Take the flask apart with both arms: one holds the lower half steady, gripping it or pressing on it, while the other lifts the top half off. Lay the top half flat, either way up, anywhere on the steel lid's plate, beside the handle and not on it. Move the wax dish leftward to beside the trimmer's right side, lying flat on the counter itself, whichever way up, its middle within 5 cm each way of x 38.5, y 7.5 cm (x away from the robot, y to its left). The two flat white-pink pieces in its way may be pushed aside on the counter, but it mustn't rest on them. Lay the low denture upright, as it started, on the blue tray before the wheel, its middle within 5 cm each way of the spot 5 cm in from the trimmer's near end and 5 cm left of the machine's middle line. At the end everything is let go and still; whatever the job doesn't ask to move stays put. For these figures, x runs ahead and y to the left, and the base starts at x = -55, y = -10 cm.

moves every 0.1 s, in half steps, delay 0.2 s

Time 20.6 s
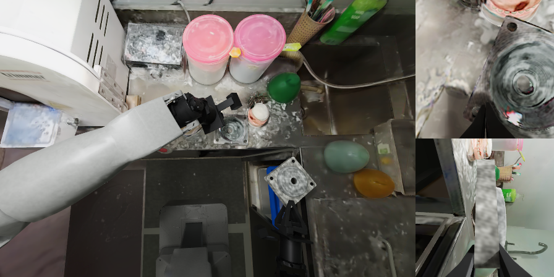C581 R571626222518516597505401516021e586594066 L518636292550585517534499406005e404567222 E492548

R530464484510500497490 L471474496503490496518
R539462477510500499490e484474466 L464484482505484491519
R562458468510506497490e472470457 L457488465502484488511e431508466
R540462479510506497490 L461502479500490496500e452488484
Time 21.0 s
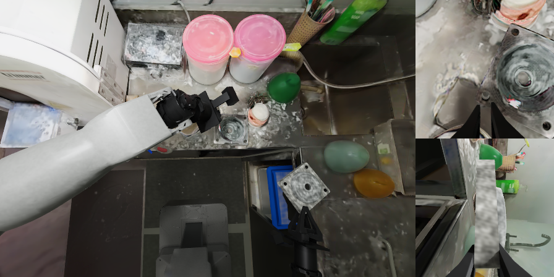C581 R581625217520518596504402518021e587588061 L515628292551583522539501408015e397566220 E492548

R527468476508502499490 L464492486503488496518
R535466471508500499490e421500462 L471470492509484491518
R558462463507504495490e368518456 L466474474506484487510
R543464472510506497490e361534469 L467502478501490494500e459492481
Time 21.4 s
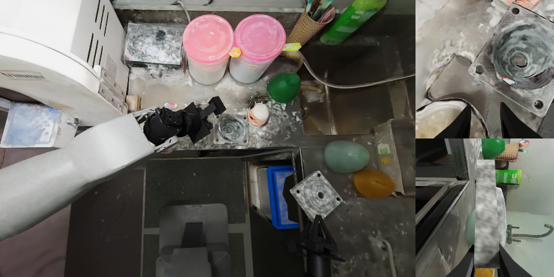C581 R590625210522520595505402520021e582584054 L508629287552581529548501412033e388568215 E492548

R543474460506506499490e362526473 L467506478501488496517e461490481
R557472455506508499490e368522478 L464482486507484495517
R570470447506508499490e379516485 L464464486511480489509
R550470464508506499490e401518496 L470488486503488494500
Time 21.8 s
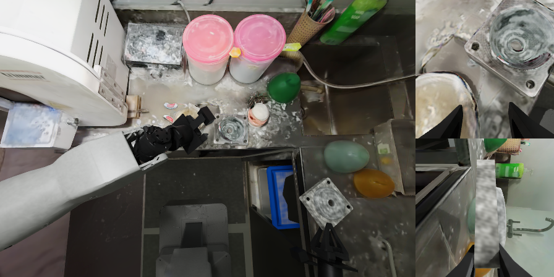C581 R597625204524522595506402521021e565586049 L502631281552578535556500417049e380570209 E492548

R544474462508506499490e421512498 L465506476500488498512
R542474465508504499490 L465494474503484496512e464498470
R549472460508504497490 L458486473505482493507e457498463
R533470478510504497490e455510508 L466490486503488496500
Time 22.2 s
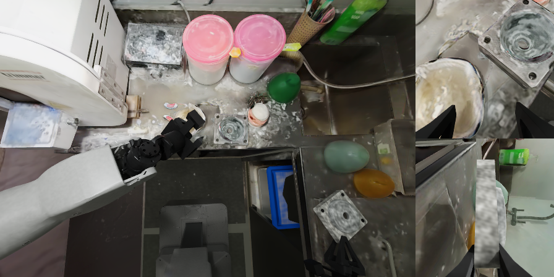C581 R608626194528524593507403523021e548588047 L496628278551575543565500424062e374572204 E492548

R529474476510504499490e445516513 L462490489504486498508
R531478472510502501490 L455492481504480498508
R542480466508504499490 L456490473503480496505
R546478468510504497490e473510511 L444502471502478498507
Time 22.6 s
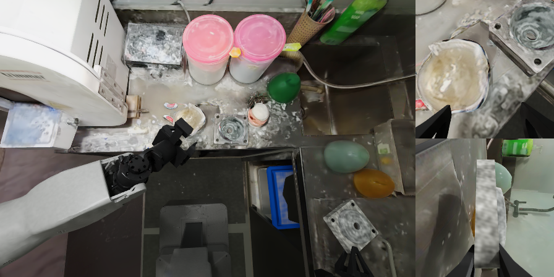C581 R615627186529526592508403525021e541589048 L489628273547573550572501431070e367572198 E492548

R533478476512500498490e462520519 L436506470502474498507
R515476494514500500490 L453502480502480498500
R504486503512500498490 L453506480502482498505
R507484507512500497490e480520521 L453502482504480498500
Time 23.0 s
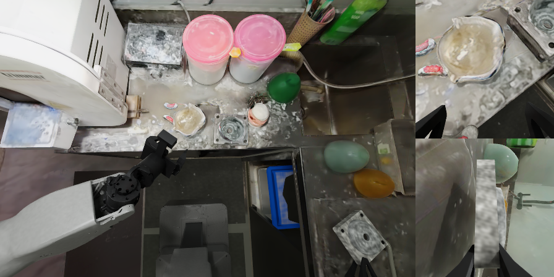C581 R623630177531527591508404526021e536590049 L479630267539571558582501443078e361574189 E492548

R509488505510500497490e475524525 L455500481504480498500e478512456
R505484509510502499490 L468502490500488500500e486510470
R501488508510500499490 L476504489500492500500
R502492504508500499490 L477500493502490500500
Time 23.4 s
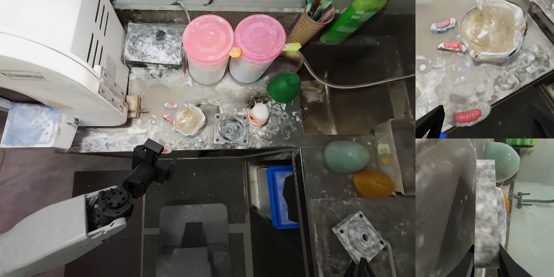C581 R624631177531525592507403524021e533593051 L471632263532571563589501454082e357576183 E492548

R504494503e488512516 L473496495502490498500
R505494505e486514518 L477498497502492498500
R505494505 L482496498502492500500
R501496506 L484492500502492500500
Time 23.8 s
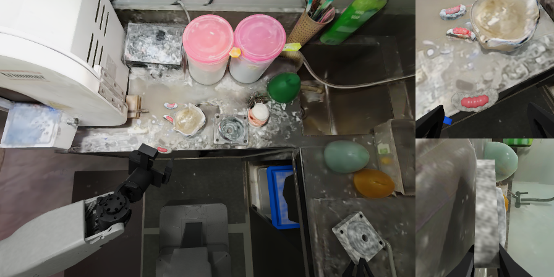C581 R624632177530523592507403522021e531594053 L467634261529571564591500459082e355577179 E492548

R502496502 L486492500502494500500
R502498502 L484492502504494499500
R502498502 L484492502504494499500e494504483
Re493506509 L490490503e496504486
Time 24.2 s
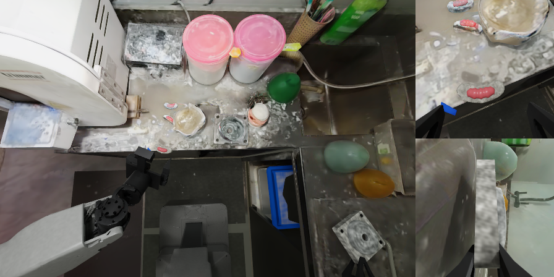C581 R625633177531522593507402521021e530596054 L465635259526571566593500463082e354578177 E492548

Re491506509 L494492503
R502496504 L496492502
R501496504 L497488506
R500496502 L497488508
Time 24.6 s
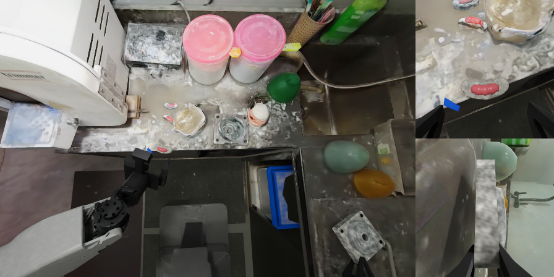C581 R625633177530521593507402520021e529597055 L463636259525570566594500465082e354579175 E492548

L497486508
L497490504
R500496502 L499492504
L499494504
L500494502
